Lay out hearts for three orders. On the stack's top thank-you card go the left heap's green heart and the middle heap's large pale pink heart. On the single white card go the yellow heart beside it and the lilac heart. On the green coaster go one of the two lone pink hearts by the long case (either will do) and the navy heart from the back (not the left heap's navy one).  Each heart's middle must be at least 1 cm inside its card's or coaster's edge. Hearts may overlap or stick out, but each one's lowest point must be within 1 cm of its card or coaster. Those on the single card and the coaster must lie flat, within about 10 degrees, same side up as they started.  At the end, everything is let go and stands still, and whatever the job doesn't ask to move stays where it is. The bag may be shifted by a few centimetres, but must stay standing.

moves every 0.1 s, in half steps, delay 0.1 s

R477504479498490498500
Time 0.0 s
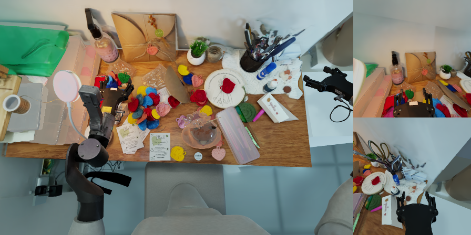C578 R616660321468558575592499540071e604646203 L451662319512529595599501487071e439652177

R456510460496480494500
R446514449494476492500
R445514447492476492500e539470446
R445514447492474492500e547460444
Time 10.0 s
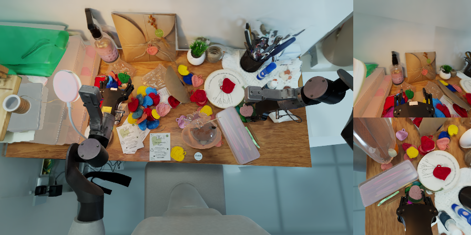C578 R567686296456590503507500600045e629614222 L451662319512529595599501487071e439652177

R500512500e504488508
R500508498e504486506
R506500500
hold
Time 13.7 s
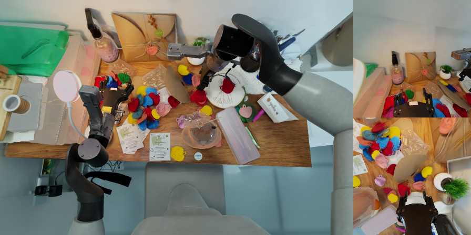C578 R521676323480598505521500598054e592606266 L451662319512529595599501487071e439652177

R477522519498500494500e457484520
R475522515e457484518
R485514517500500494500
R485514511
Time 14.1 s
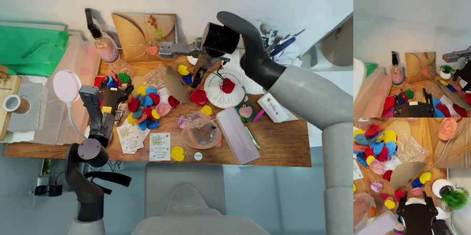C578 R517680326483598504521500598054e585604269 L451662319512529595599501487071e439652177

R486510507
R490510508500498498500
R490512506
R488510505498500498500
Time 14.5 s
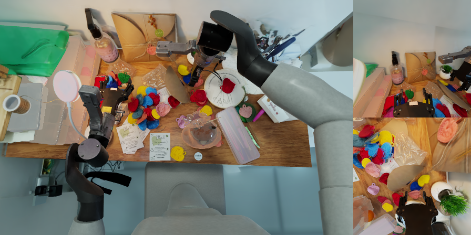C578 R515682328484599504521500598054e580604270 L451662319512529595599501487071e439652177

R490508506e478488507
R492506504e482486507
R498502506
hold
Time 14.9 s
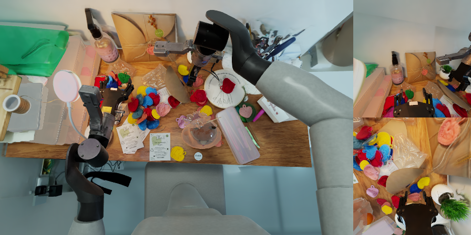C578 R514684329485599503521500598054e577603271 L451662319512529595599501487071e439652177

R496500500
R496500498
R496500498
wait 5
R500506502
R502510504
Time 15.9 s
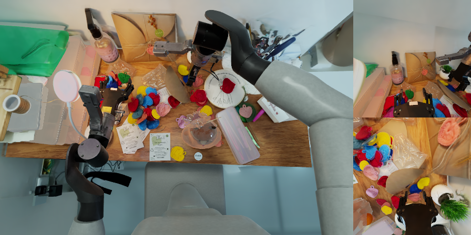C578 R513684329485599503521500598054e577603271 L451662319512529595599501487071e439652177

R504514504
R504510502
R502512500
R502514502
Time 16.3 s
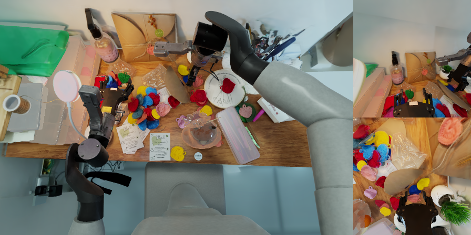C578 R513685330485599503521500598054e576603271 L451662319512529595599501487071e439652177

R504516502
R504510502
R504510500
R502514500
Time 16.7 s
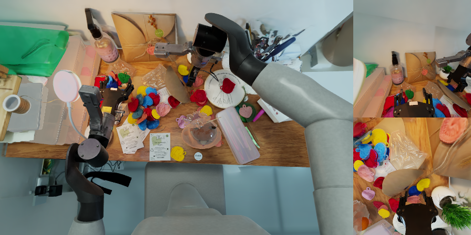C578 R514687330485599503521500598054e575604271 L451662319512529595599501487071e439652177

R502516500
R502514500e494496502
R502512500e494496502
R506506504
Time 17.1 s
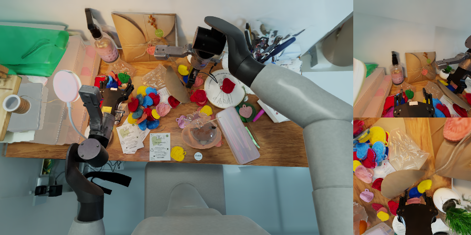C578 R513690330485599503521501598054e575605271 L451662319512529595599501487071e439652177

R504506502
R502508502
R502510500
R500500500
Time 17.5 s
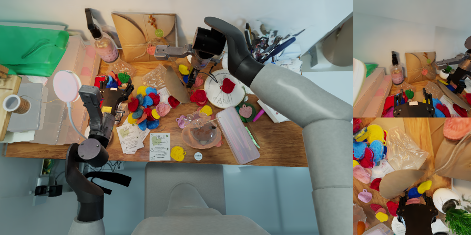C578 R514690330485599503521500598053e574605271 L451662319512529595599501487071e439652177

R500500500
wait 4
R502500500500500500494
R502500500500500500494
R502500500500500500488
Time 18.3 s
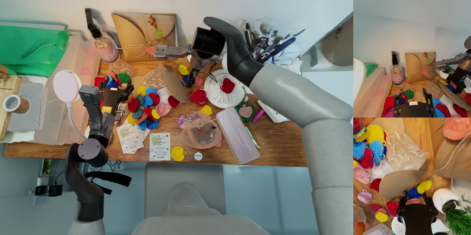C578 R513690330485599503521500598051e574605271 L451662319512529595599501487071e439652177

R500502500500500500488
R500502500500500500488
R502502500500500500488
R502502500500500500494
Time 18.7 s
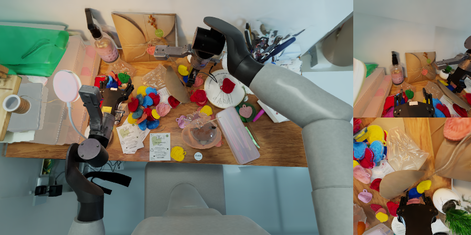C578 R513690330485599503521500598046e574605271 L451662319512529595599501487071e439652177

R502502500500500500494
R496496500500500500494
R490492498500500500504
R490456494
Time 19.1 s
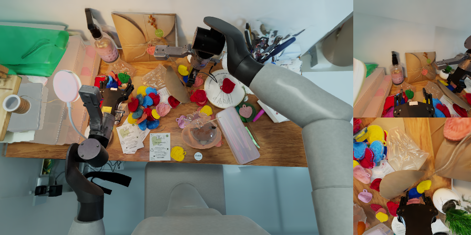C578 R513690330485599503521500598046e575603271 L451662319512529595599501487071e439652177

R492420490
R519424483
R543448472
R550468468
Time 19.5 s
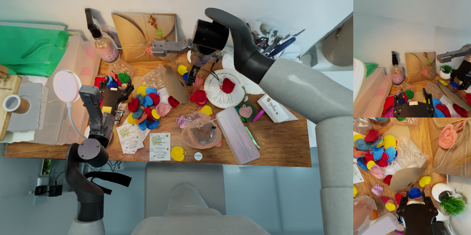C578 R514679326485599502520501598046e580599271 L451662319512529595599501487071e439652177

R552476466
R556484463502502500500
R564490459
R537496474
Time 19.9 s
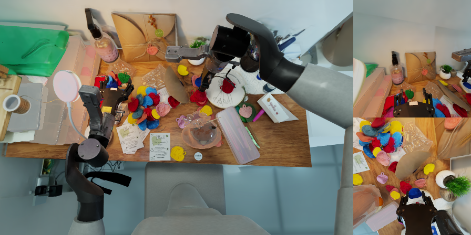C578 R525675319486599503521500598046e594598267 L451662319512529595599501487071e439652177

R539494474
R548492464
R564492457500504498500
R539496474e539484478
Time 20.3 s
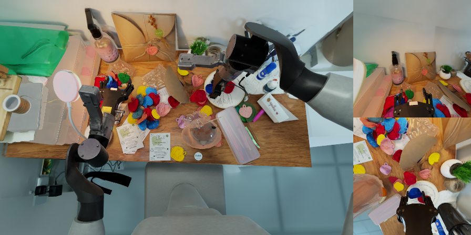C578 R534674312486599503521500598046e605597262 L451662319512529595599501487071e439652177

R541500476e537484476
R555500475502498500500
R570504467
R543502478
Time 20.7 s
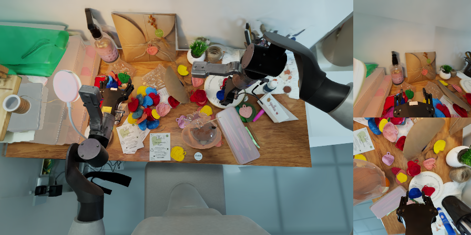C578 R544674306486599503522500598046e613595256 L451662319512529595599501487071e439652177

R543510480500498500500
R555516477500494500500
R573522472500496498500
R545512482
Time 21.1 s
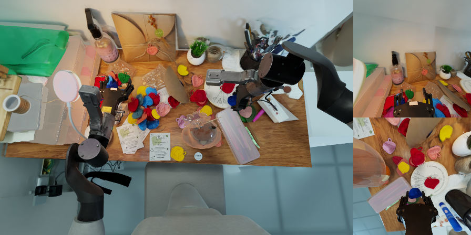C578 R556677301486599503518500598046e621593248 L451662319512529595599501487071e439652177

R539514484500498500500
R539518484
R547522482498498500500
R535518486
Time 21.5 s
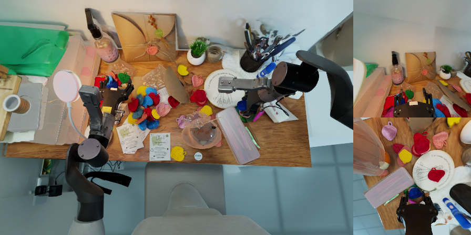C578 R562679298486599503517500599046e626593243 L451662319512529595599501487071e439652177

R526512491
R516516495
R506518498
R504518498
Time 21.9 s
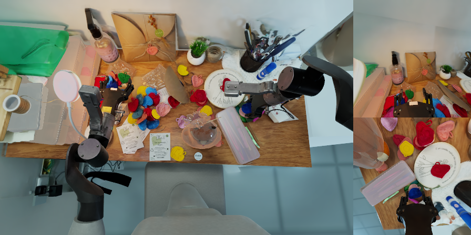C578 R566682297486599502516500599046e628593240 L451662319512529595599501487071e439652177

R502516500
R500514500
R500514500
R500514500
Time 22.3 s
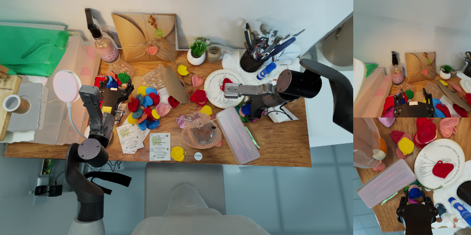C578 R567685296486599502516500599046e627594240 L451662319512529595599501487071e439652177

R500510500
R500506500
hold
hold
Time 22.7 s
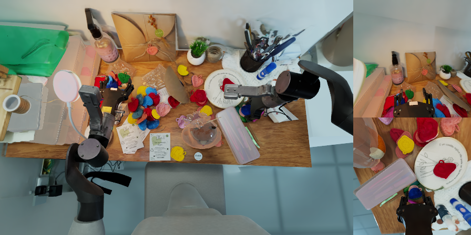C578 R567687296486599502516500599046e627594240 L451662319512529595599501487071e439652177

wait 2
R498500500500498500514
R498500500500498500508
R500500500500500500505
hold
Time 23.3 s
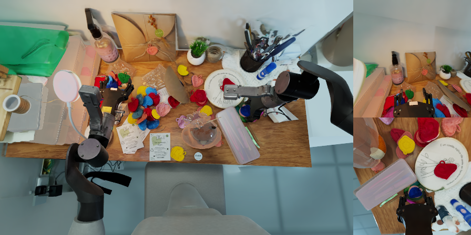C578 R567687296486599502516500599054e627595240 L451662319512529595599501487071e439652177

hold
hold
R502468502 L505502484490510508500
R502438502 L510504468477520513500
R502450506 L503498478485514511500
